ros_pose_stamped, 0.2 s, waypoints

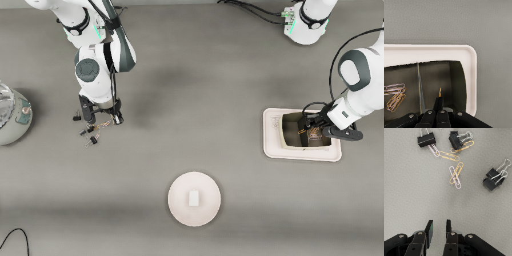R 440 -303 70, 2 -5 -100, -93 -36 0, 23. L 511 428 130, 1 -31 -95, -6 -95 31, 1. Camera 835 42 1035, -34 -4 -94, -1 100 -4
right_pose: {position: {x: 0.4396, y: -0.3029, z: 0.0700}, orientation: {x: 0.825, y: -0.565, z: 0.020, w: 0.014}}
right_gripper: {position: 0.0233}
left_pose: {position: {x: 0.5114, y: 0.4281, z: 0.1297}, orientation: {x: 0.987, y: -0.027, z: 0.009, w: 0.158}}
left_gripper: {position: 0.0013}

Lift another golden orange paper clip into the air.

right_pose: {position: {x: 0.4456, y: -0.3508, z: 0.0583}, orientation: {x: 0.725, y: -0.688, z: 0.008, w: 0.010}}
right_gripper: {position: 0.0228}
left_pose: {position: {x: 0.4933, y: 0.4777, z: 0.1407}, orientation: {x: 0.993, y: -0.010, z: 0.002, w: 0.121}}
left_gripper: {position: 0.0000}
